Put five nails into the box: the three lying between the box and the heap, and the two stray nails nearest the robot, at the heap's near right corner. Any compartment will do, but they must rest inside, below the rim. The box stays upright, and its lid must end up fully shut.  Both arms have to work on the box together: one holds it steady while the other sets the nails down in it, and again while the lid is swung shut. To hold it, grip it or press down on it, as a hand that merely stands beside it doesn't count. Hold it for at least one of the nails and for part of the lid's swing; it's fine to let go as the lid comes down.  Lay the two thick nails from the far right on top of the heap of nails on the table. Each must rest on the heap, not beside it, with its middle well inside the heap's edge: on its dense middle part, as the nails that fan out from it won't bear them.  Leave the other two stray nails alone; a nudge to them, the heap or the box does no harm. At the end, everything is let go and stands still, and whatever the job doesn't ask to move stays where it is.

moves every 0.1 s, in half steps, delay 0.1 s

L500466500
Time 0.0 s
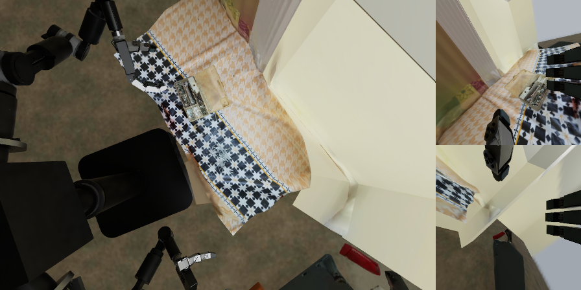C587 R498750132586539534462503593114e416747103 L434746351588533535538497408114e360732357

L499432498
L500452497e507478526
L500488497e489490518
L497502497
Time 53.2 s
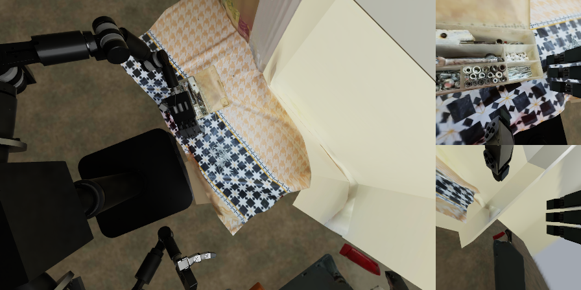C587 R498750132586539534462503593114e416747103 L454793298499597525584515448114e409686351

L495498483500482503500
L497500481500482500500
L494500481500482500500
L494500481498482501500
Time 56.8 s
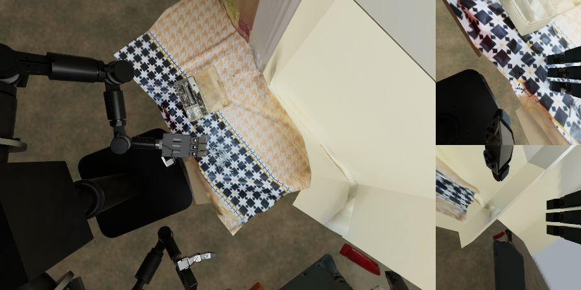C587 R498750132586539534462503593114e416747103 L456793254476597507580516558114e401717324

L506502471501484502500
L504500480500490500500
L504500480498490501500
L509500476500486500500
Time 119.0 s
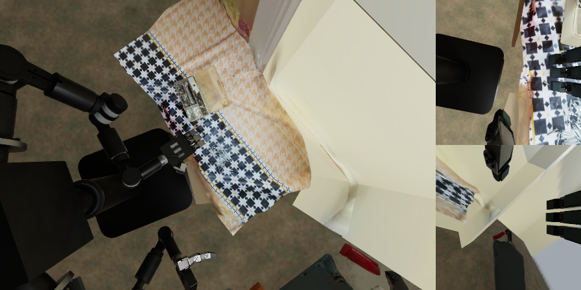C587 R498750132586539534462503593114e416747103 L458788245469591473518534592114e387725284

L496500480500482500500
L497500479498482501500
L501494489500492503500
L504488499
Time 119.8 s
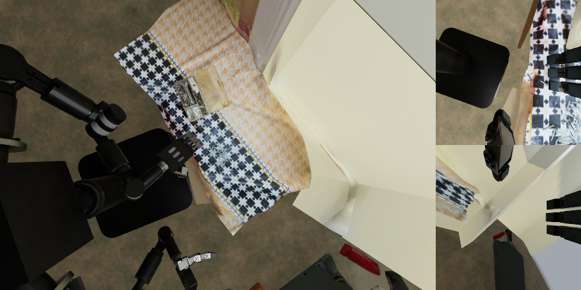C587 R498750132586539534462503593114e416747103 L458783241471590469507535593096e388719275

L500482500500500500485
L502482499500500500483
L502490499
hold
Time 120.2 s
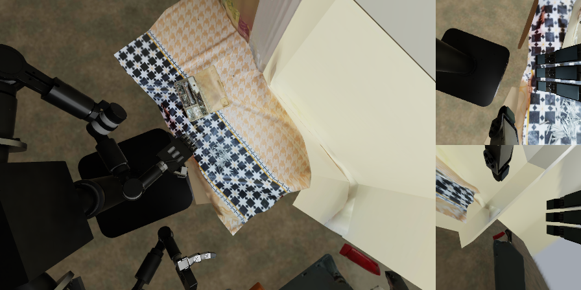C587 R498750132586539534462503593114e416747103 L458780241471590469507535594081e389719276

hold
hold
L510498505502502496500e501504507
L541494517502510485500e507510526
L580486531505518472500e515516551
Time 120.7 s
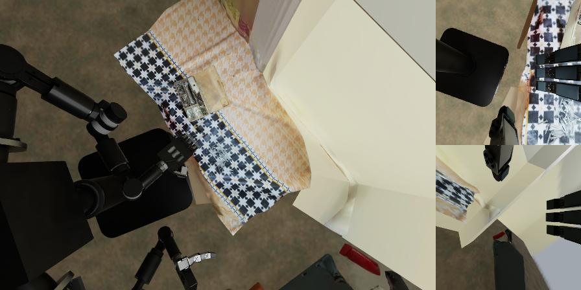C587 R498750132586539534462503593114e416747103 L460780242473591470509534594081e389719278

L605476541507526462500e521518572
L614466541509536455500e522520595
L604462539511546455500e521516612
L580468531515554460500e519508627
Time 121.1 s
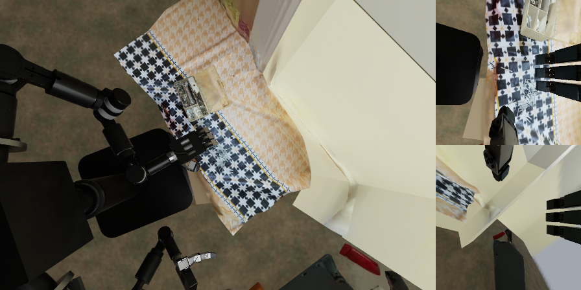C587 R498750132586539534462503593114e416747103 L482774250495597478540522589081e393723295

L548482524518560469500e513498633
L510502520518564479500e505490639
L474526522519564488500e497480636
L443546529521560500500e490472628
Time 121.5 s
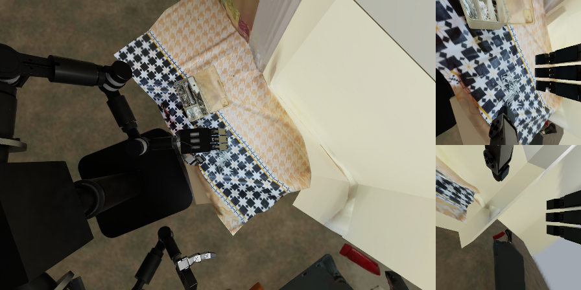C587 R498750132586539534462503593114e416747103 L488772254509599489582499557081e395721326

L418560537519554510500e484466615
L407564542518546514500e479466601
L411558544515536514500e479470579
L425546536509524513500e482476556
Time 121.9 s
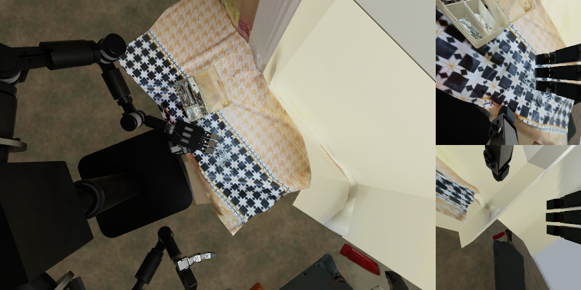C587 R498750132586539534462503593114e416747103 L472783260499600498596501528081e392716346

L456528526508514509500e489484533
L485510510503506503500e495494512
hold
hold
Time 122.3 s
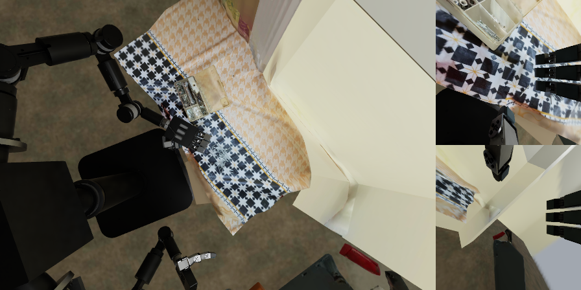C587 R498750132586539534462503593114e416747103 L463788264494600503598505518081e390713352

hold
hold
L492506494500488500500
L484512488501478502500
L484512488500484503500
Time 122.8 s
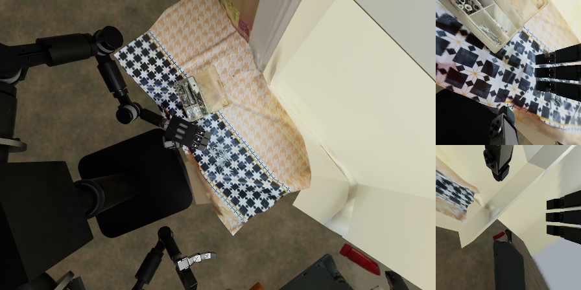C587 R498750132586539534462503593114e416747103 L464789265495600504597504525081e389715351

L484512488498484501500
L481514485498478501500
L484512485498484501500
L488516492498494501500
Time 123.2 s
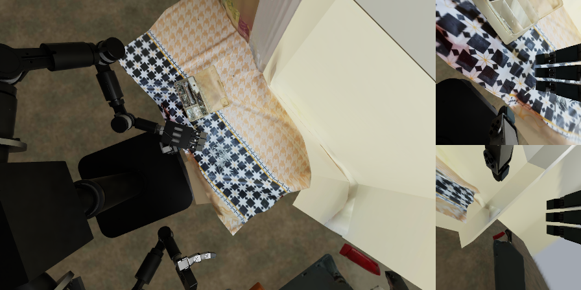C587 R498750132586539534462503593114e416747103 L460792261493600502593505537081e387721345

L489522494
L489524494
L492514494
L497504497
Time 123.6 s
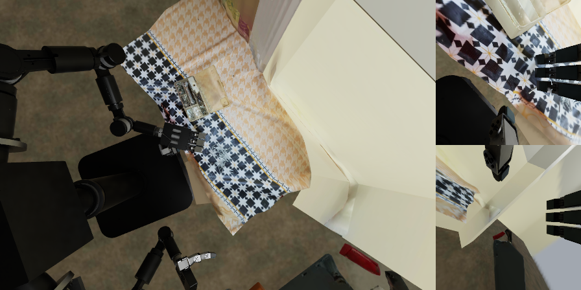C587 R498750132586539534462503593114e416747103 L459794260494600502592505540081e386724341

hold
L492502488500488500500
L486502478500476500500
L487502482498486501500
